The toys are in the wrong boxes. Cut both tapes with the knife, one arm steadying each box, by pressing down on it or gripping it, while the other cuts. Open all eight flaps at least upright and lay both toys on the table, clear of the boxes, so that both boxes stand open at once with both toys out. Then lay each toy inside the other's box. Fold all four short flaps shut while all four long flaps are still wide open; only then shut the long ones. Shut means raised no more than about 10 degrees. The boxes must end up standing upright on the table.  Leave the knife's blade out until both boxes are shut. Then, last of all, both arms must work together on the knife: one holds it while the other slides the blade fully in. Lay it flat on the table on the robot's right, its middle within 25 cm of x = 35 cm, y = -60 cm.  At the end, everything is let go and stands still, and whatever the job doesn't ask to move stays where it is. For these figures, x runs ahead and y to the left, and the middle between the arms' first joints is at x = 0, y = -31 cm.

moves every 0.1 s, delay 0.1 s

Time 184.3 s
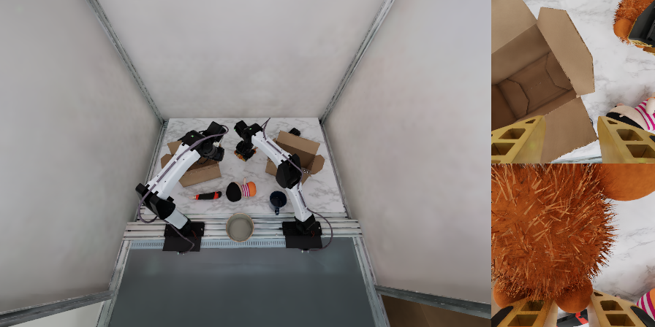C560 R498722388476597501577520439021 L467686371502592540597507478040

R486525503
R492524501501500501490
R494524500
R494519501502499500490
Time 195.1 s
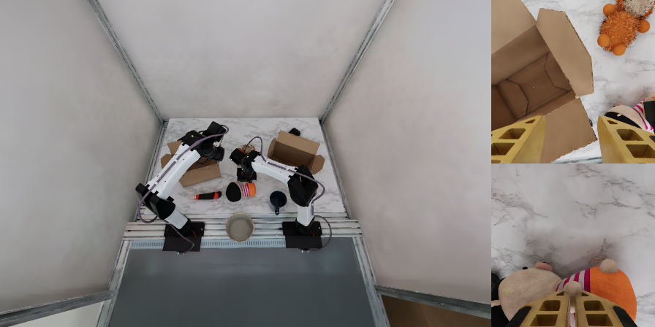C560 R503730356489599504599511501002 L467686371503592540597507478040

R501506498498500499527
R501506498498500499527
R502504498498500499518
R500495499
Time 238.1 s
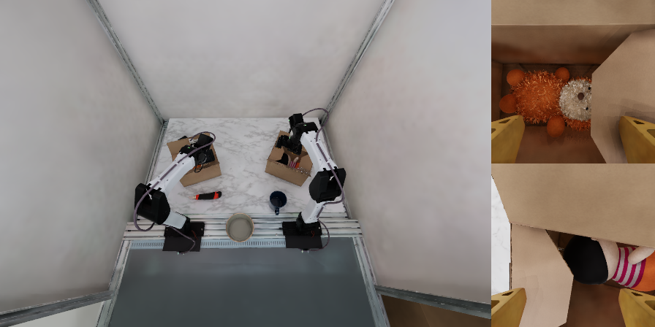C560 R559703392488596525595519474075 L445711380483587547594500535075

R506503494495500500500 L497485495498501501500
R506506494495500500500 L497482494497501501500
R505505496496500500500 L499477497499501500500
R504505498497499500500 L500476502
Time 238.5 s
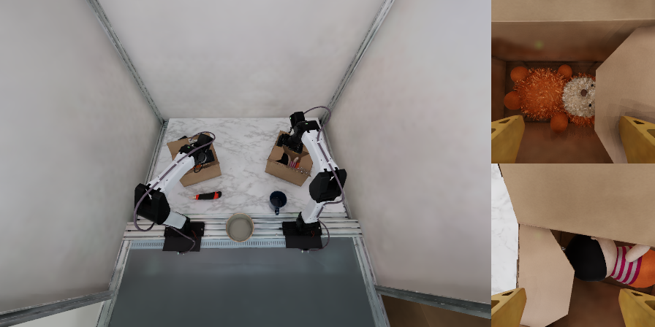C560 R559701391488596525594519473075 L444710379482588545594502535075

R502504499 L501478503502501499500
R500503500 L502480503
R499502500 L502482503502501499500
L502481504503501498500
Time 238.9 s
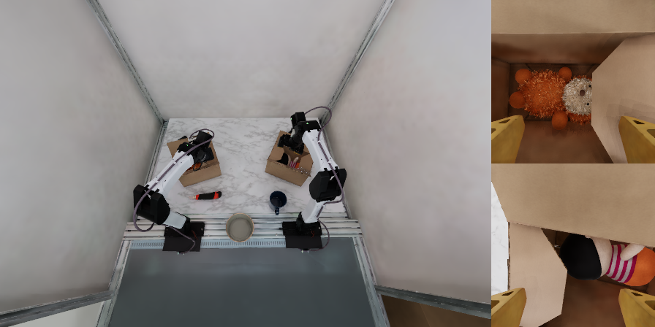C560 R561702391489597522595517473075 L445706379482587546594501535075

L502481505503500498500
L503481505503500498500
L503483504503501499500
L502487503
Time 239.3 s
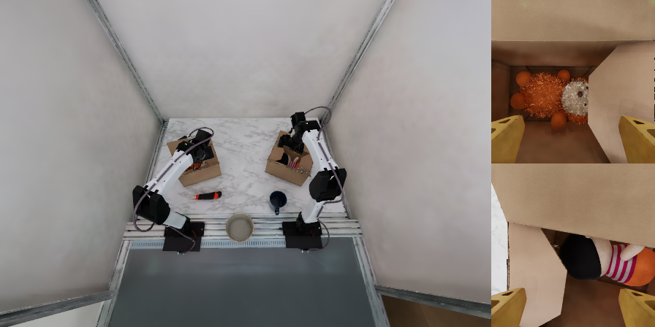C560 R561703391489597522595517474075 L445703380483587547594500535075

L501490502
L500490502
L500490502
L500490502
L501491502
L501493502
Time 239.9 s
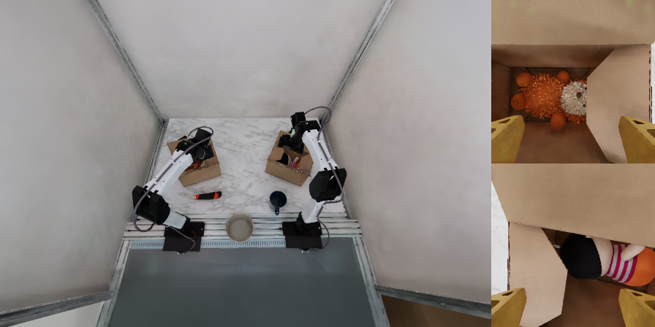C560 R560703391488597522595518474075 L445702381483586548594499535075

L500496500
L500499500
hold
hold
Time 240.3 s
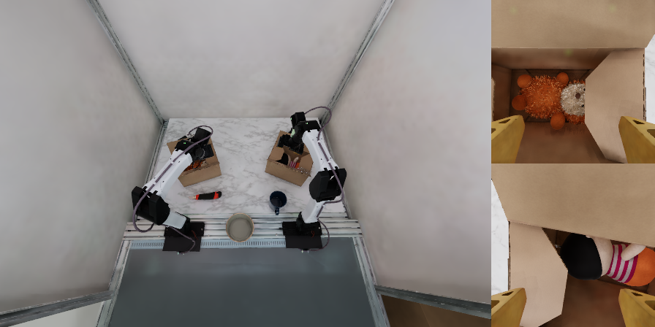C560 R560703391488597522595518474075 L445701381484586549594499534075

hold
R499496496502493498500 L499496505499508501500
R499492492503485497500 L498492509499516502500
R498488488505478495500 L497489512498523503500
R498484484506473495500 L496490513498527504500
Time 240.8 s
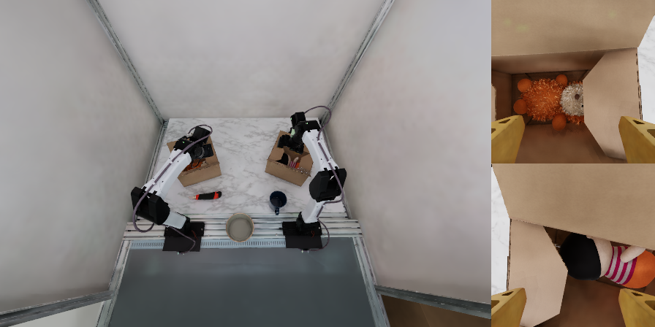C560 R560703390488597522597517480075 L445699382487586549597500526075

R498480479507471494500 L498490513498529504500
R497479476507470494500 L500492513498531503500
R497481473506470494500 L500492514499532503500
R496483472506470494500 L499493516498532503500
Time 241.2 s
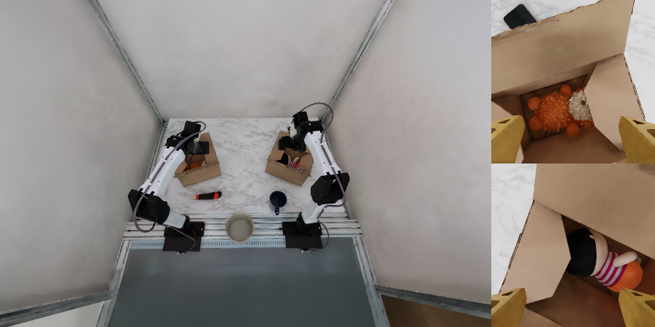C560 R560697388487596526599512506075 L442693386496585552600503501075

R496485472505469494500 L499495517498533503500
R496485471506469494500 L499497518497533503500
R496485472506469494500 L498502517497533503500
R495485471506469494500 L498503516497533502500
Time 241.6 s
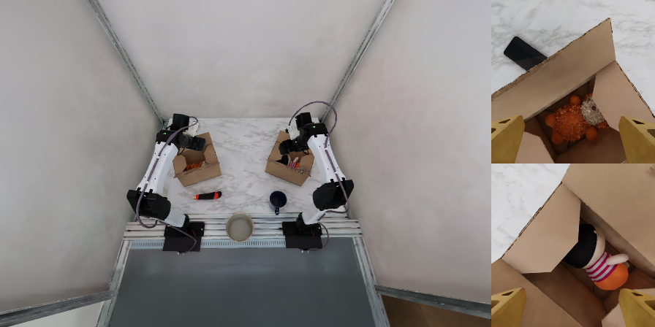C560 R560693383485595528594505533075 L439687391507584553596508474075

R495486471506469495500 L498505515497534502500
R494487471506469495500 L498506515498534502500
R494489470506469495500 L498510513499534502500
R494490470506469494500 L498514510499534501500
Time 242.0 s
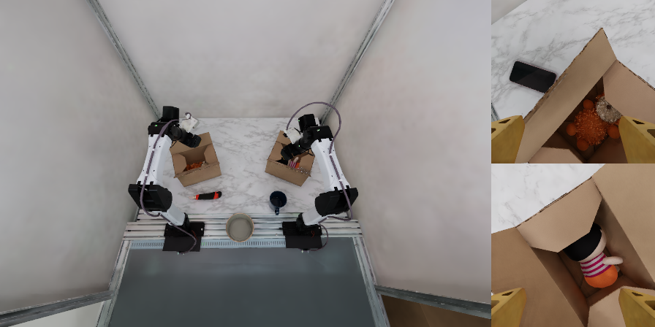C560 R560688377482594530582498558075 L435683395519584550584513447075

R494494470506469494500 L498517507500533501500
R493496470506469494500 L498518506501533500500
R492500471506469494500 L498520504502533500500
R492501472506469495500 L497520504503533499500
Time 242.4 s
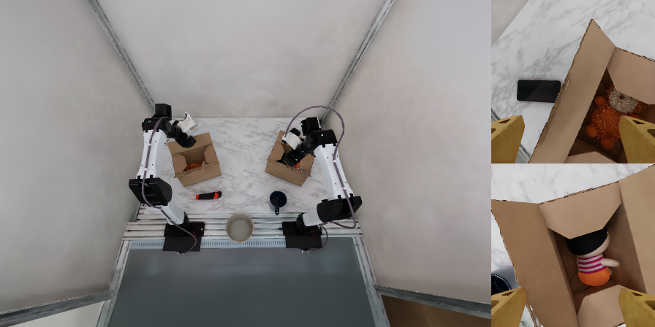C560 R560686371479593530563489577075 L432685397529584546565518426075

R492504474507468495500 L497521503504532499500
R492506476507468495500 L497521502504532499500
R491510481506474496500 L501523503501524495500
R491512487506480498500 L504525505498516492500
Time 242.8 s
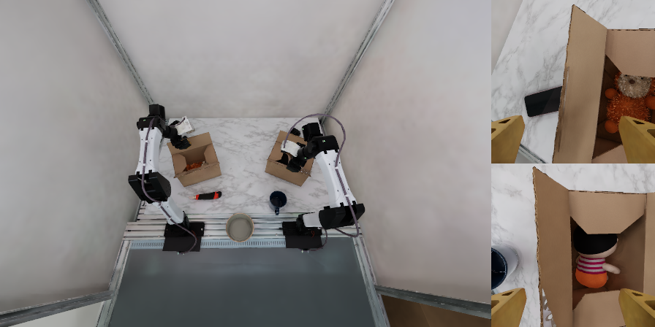C560 R559688364477593528539482590075 L429687398538583541541525412075

R488518497506487500500 L511530509497510492500
R485521506507491501500 L516534512497506493500
R483524509506494502500 L519540512496503493500
R483524509505496502500 L522547512495502493500
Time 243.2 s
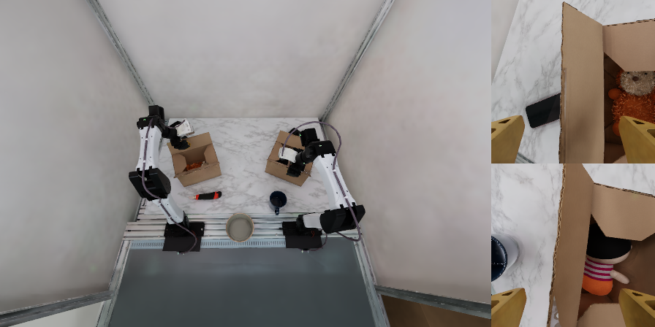C560 R558695362476594525528482594075 L429691399542582539533526409075

R489514512505497502500 L522539505495502494500
R494504515505498502500 L519530500496501494500
R498497518505499502500 L514522495496500494500
R500496518503499502500 L513516490497499494500
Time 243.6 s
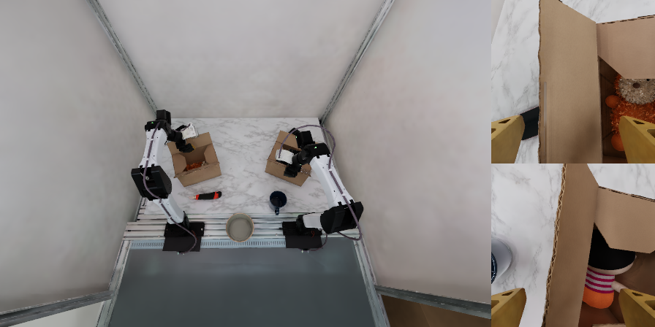C560 R556700364475593526526481595075 L433700400544583535531523408075

R502489521504498502500 L515504485495498493500
R504483523506498502500 L517495482494497492500
R505484524506497502500 L518490478491495490500
R506488524504496501500 L520491472488494489500
